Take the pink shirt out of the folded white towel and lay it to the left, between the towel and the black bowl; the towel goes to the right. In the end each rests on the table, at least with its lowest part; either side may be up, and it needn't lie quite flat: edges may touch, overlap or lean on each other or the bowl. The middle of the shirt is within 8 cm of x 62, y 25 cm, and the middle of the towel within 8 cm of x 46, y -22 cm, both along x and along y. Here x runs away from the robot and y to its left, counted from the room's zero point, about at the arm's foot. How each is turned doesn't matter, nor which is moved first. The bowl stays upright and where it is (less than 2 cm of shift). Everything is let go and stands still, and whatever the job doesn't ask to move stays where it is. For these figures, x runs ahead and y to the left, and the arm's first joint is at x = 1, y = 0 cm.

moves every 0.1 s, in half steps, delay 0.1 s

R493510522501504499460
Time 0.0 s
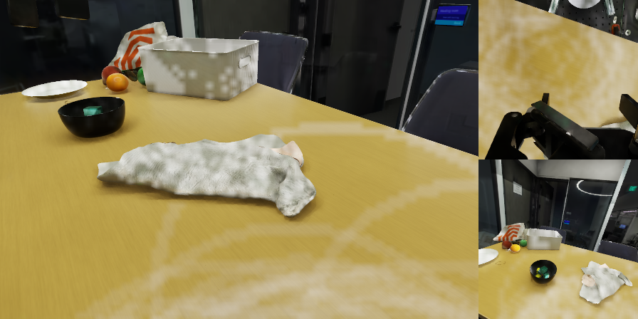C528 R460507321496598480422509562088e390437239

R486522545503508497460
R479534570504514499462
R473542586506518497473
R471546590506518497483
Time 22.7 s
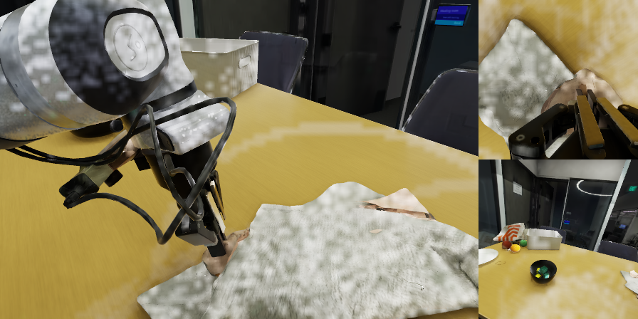C528 R490578333525597497512500599009e421432278

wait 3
R499496517
R499496535
R495494563
R492496585
R492500575
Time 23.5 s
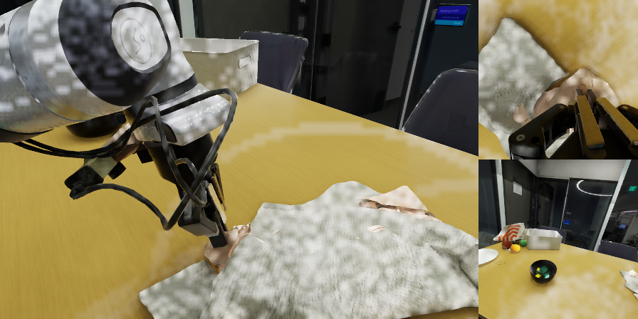C528 R491577338526597498511499599009e422432279

R490502582
R490502584
R492504572
R493502579
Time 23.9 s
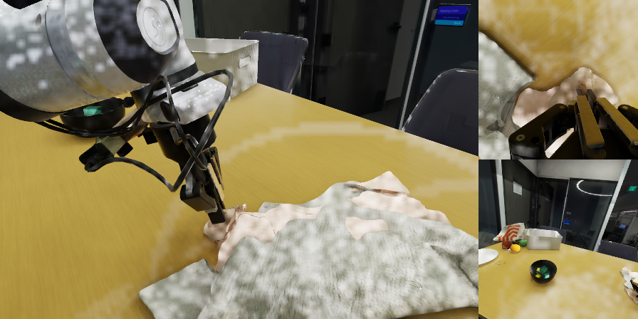C528 R489576350526597499511498599009e426434282

R494502583
R495502569
R490502576
R483504580
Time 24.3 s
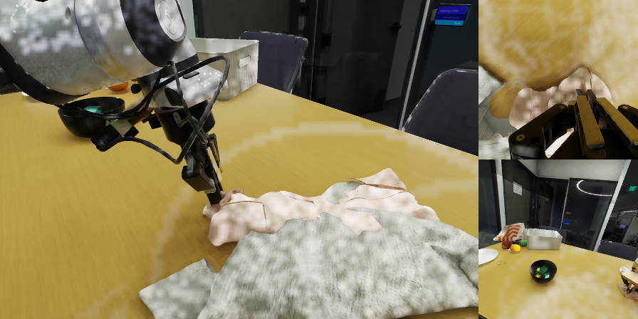C528 R488575361525597499512498599009e431435285

R485504567
R472504571
R462502572496498498491
R461502564
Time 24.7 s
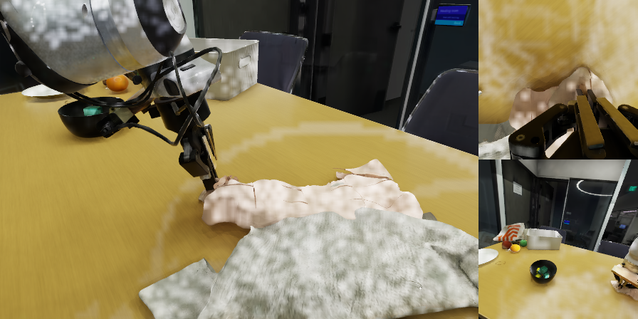C528 R485575372524597499511498599009e434438289

R447502561496496496491
R439502558496494496491
R430502554496494496491
R423500552495494497491
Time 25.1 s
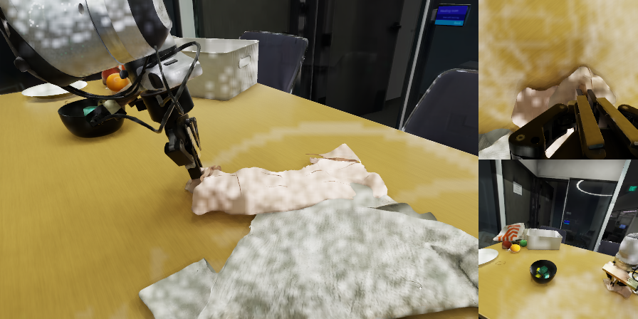C528 R477575381524597500508498600009e435439293

R422500551495494497491
R421500549496494496491
R421502549497494497491
R419502548497494497491
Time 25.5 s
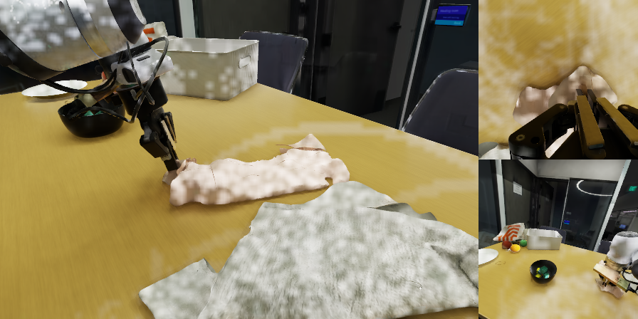C528 R464575389524597500504499600009e434440296

R422502548496494496491
R422502548496494496491
R421502549496494496491
R421502549496494496491
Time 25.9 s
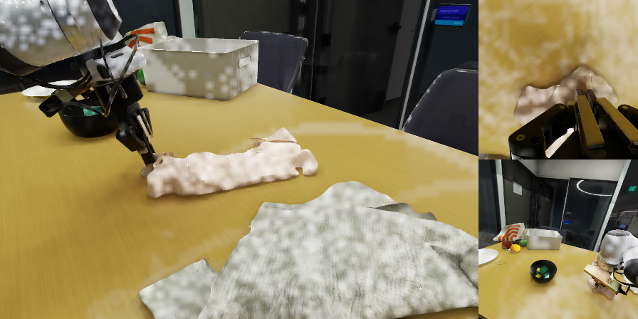C528 R453575395524597501501499600009e433441300

R422502551496494496491
R421504552499494496491
R421504552499494496491
R419504551497494494491
